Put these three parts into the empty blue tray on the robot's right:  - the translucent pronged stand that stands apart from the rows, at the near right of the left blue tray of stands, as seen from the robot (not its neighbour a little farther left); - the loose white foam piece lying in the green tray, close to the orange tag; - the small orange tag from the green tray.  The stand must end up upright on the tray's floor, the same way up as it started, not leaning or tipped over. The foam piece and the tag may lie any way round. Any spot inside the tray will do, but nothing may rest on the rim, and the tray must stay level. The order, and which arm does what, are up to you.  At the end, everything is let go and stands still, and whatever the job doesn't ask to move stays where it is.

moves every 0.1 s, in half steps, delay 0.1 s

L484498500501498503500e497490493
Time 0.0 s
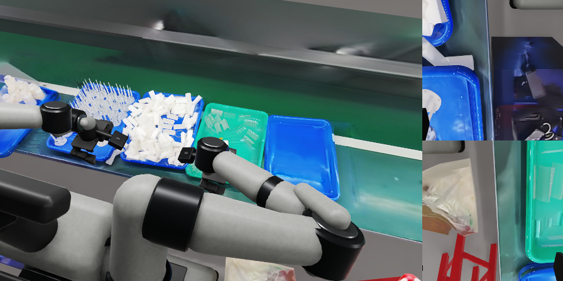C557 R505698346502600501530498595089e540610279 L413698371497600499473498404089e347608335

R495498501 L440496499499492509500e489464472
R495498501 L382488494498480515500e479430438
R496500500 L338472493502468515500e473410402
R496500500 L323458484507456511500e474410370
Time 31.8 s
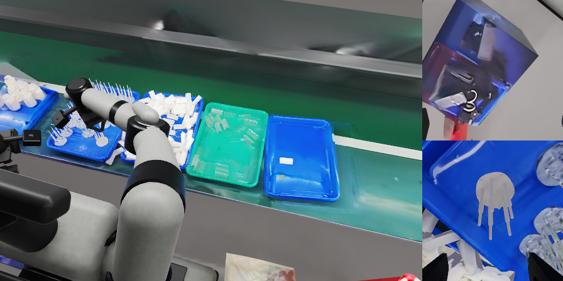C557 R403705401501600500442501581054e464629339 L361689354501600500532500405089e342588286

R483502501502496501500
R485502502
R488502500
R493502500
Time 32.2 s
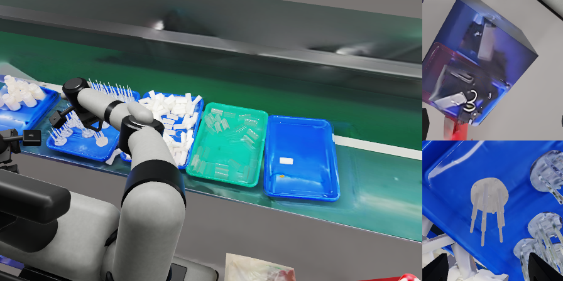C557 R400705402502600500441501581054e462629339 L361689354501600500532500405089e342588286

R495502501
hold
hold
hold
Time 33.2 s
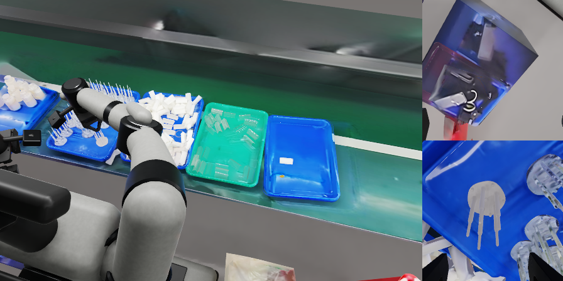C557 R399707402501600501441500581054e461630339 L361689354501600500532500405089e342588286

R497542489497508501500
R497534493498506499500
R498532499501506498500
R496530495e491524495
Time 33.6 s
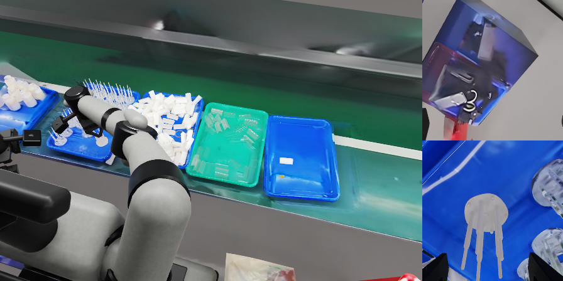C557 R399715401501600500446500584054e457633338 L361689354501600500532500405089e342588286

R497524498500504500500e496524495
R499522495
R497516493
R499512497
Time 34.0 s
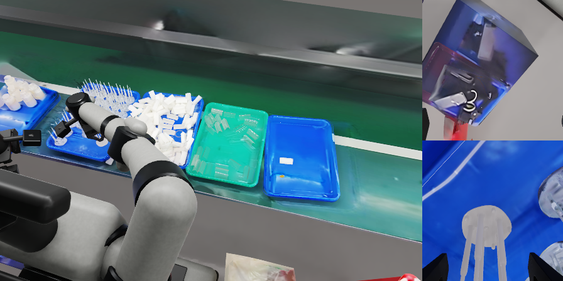C557 R399719401501600500448501585054e456637337 L361689354501600500532500405089e342588286

R498510499500502500500
R498510499e502520497
R497510501499502502500e505524496
R497512493
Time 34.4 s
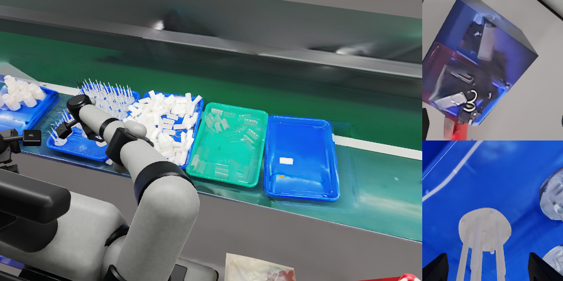C557 R399721402501600501448499586054e455638336 L361689354501600500532500405089e342588286

R500508493
R502502497
hold
hold
R501502498501500498464
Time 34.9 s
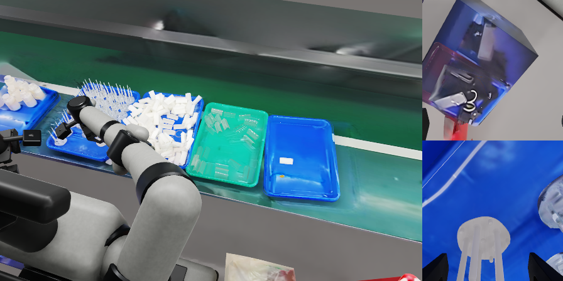C557 R398722401500600500449500586054e455640336 L361689354501600500532500405089e342588286

R503502499501502498464
R503502499498502499478
R503502499498500499493
R503502499500500500493e505510499
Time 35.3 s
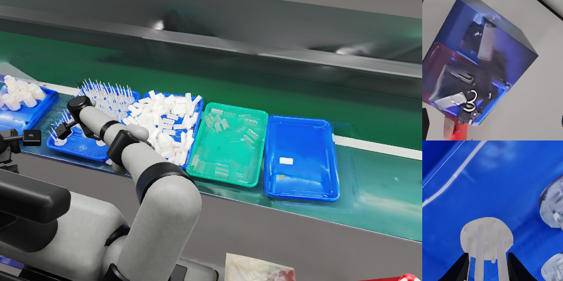C557 R399722401501600500449500586026e455640336 L361689354501600500532500405089e342588286

R501502498500500500493e505512499
R503504499
hold
hold
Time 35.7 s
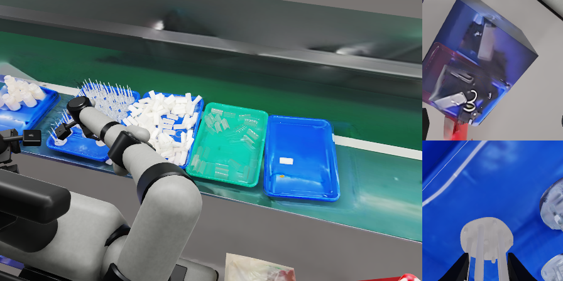C557 R398722401501600500448500586026e455641336 L361689354501600500532500405089e342588286

hold
hold
R500460500
R501422498
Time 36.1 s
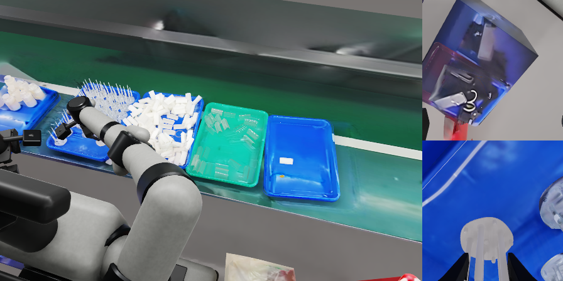C557 R399721400500600498449501586026e458640336 L361689354501600500532500405089e342588286

R522418502503502499490
R538434500
R568474492500506496490
R586500489500510493490
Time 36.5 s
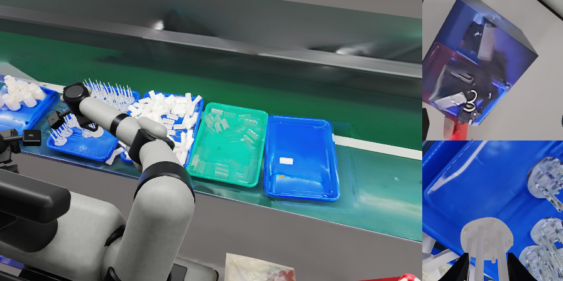C557 R403705400498600501450498587026e469640338 L361689354501600500532500405089e342588286

R570508489499508495490e560482501
R564502487499508497490e556472501
R565490493504508498490
R569492490503508499490
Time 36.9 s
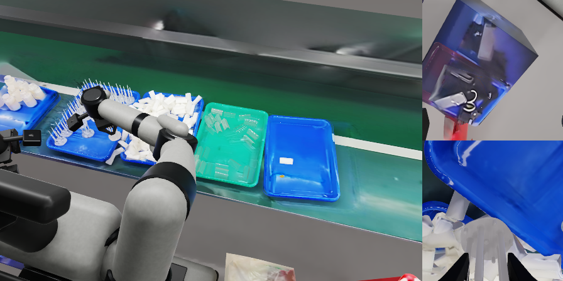C557 R417706397500600500456500590026e482639337 L361689354501600500532500405089e342588286

R554506493499506497490
R555506491499506497490
R555498487501506498490e547474491
R568498485503508499490e557468488
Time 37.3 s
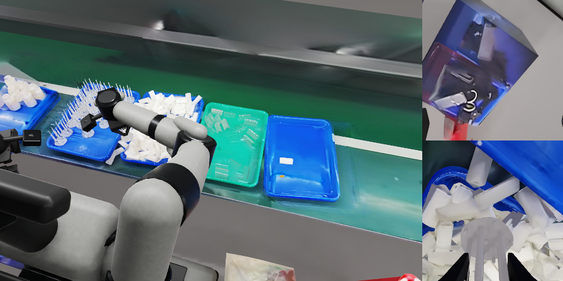C557 R427707394500600500460500592025e492637335 L361689354501600500532500405089e342588286

R553500494502508497490
R555500494501508498490
R553498486500506500490
R570498484501508498490
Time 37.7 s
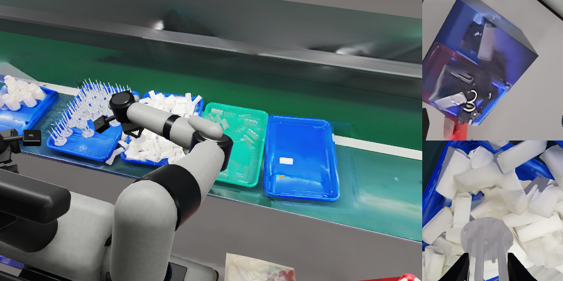C557 R438707393500600501464499593025e501634332 L361689354501600500532500405089e342588286

R554502493499508497490
R555502491499508497490
R553496486500506500490
R569496486503508499490
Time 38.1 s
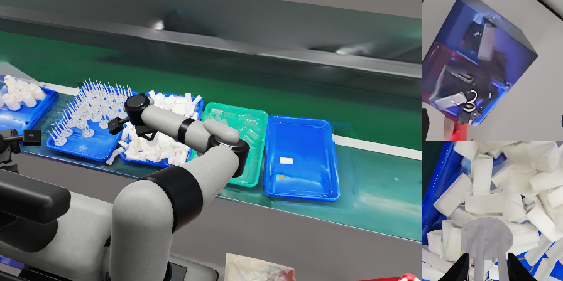C557 R450707390501600501469500595025e508632328 L361689354501600500532500405089e342588286

R552500492501508498490e529478483
R550500491501508498490e526478483
R553496490501506498490
R572498485500508500490
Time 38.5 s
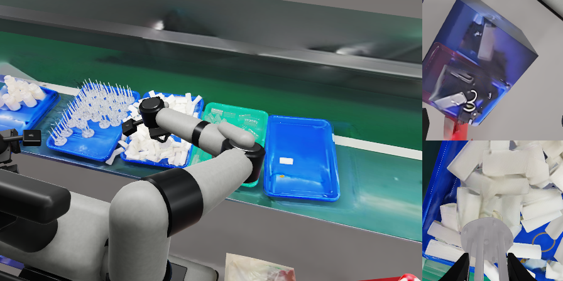C557 R461707388502600502475499597025e515630324 L361689354501600500532500405089e342588286

R552500492500508500490
R549500488499506497490
R545496488502504501490
R568498485502508501490
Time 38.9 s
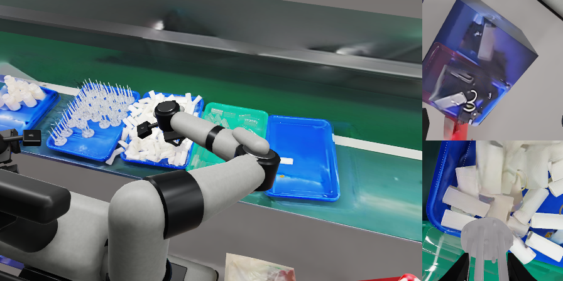C557 R472708385503600501479500598025e522628319 L361689354501600500532500405089e342588286

R552498492500508500490
R546498493500506500490
R548496490500506500490
R567496487500508500490
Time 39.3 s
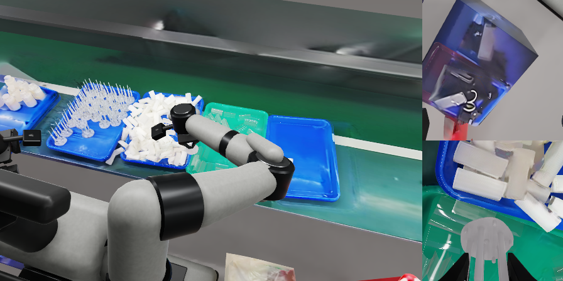C557 R484709384505600501485500599025e527625313 L361689354501600500532500405089e342588286

R547498491500506500490
R545496492502506501490
R548498490502506501490
R568498485502510501490
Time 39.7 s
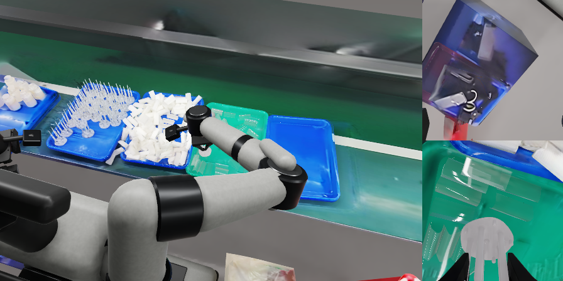C557 R495708382505600501490500599025e531623308 L361689354501600500532500405089e342588286

R546500490500506500490
R544500489500506500490
R548500490501506503490
R570500484502510501490
